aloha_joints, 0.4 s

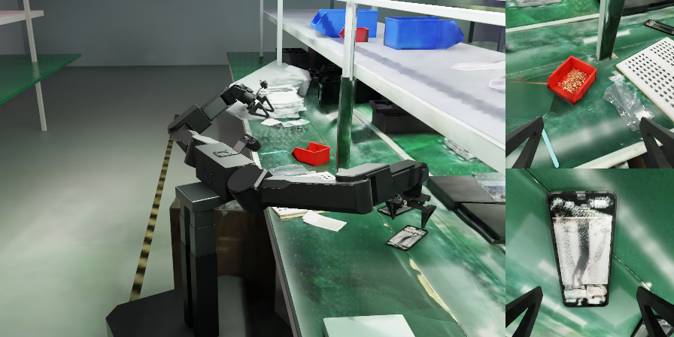R joints -123 66 123 -84 77 -6 -90, 539 -450 58, -2 0 -100, -34 94 0, 97. L joints 72 -81 -37 92 108 -27 -73, 517 398 228, 62 -56 -55, -67 -74 0, 99. Torso joints 239. Base. Camera -602 -1524 776, 45 83 -34, 88 -47 0
[1.250, -1.406, -0.648, 1.603, 1.889, -0.464, -1.275, 0.99, -2.146, 1.154, 2.155, -1.463, 1.344, -0.111, -1.562, 0.97, 0.239, 0.000, 0.000, 0.000]

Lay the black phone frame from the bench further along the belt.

[1.250, -1.406, -0.648, 1.603, 1.889, -0.464, -1.275, 0.99, -2.174, 1.167, 2.190, -1.463, 1.344, -0.146, -1.562, 0.98, 0.239, 0.000, 0.000, 0.000]
